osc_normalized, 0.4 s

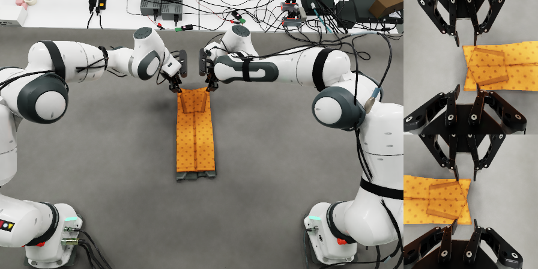R 618 -58 40, -2 28 -96, 100 3 -1, 49. L 610 79 38, -1 -31 -95, -100 -4 2, 49. Camera -49 4 1023, 39 -3 -92, -1 -100 3

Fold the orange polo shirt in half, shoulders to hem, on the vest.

[0.002, -0.003, -0.033, 0.000, 0.000, 0.000, -0.09, -0.001, 0.001, -0.035, 0.000, 0.000, 0.000, -0.10]
